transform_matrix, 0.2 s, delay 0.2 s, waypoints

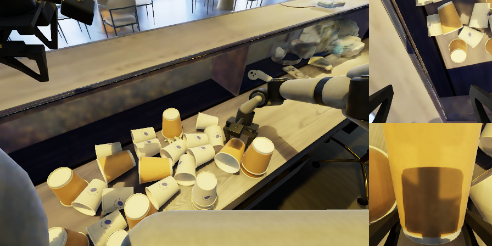R 473 -132 37, -39 14 -91, 53 84 -10, 65. L 384 315 416, 19 10 -98, -96 -19 -21, 89. Base. Camera 62 60 574, 70 0 -71, 0 -100 0
right matrix: -0.750 0.535 -0.389 0.473 0.523 0.840 0.145 -0.132 0.404 -0.095 -0.910 0.037; gripper: 0.065
left matrix: 0.205 -0.960 0.191 0.384 -0.977 -0.188 0.101 0.315 -0.061 -0.207 -0.976 0.416; gripper: 0.089
base: 0.000 0.000 0.000

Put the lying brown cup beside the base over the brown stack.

right matrix: -0.752 0.535 -0.384 0.481 0.517 0.841 0.158 -0.129 0.408 -0.080 -0.910 0.052; gripper: 0.063
left matrix: 0.209 -0.956 0.204 0.384 -0.976 -0.190 0.110 0.315 -0.067 -0.222 -0.973 0.416
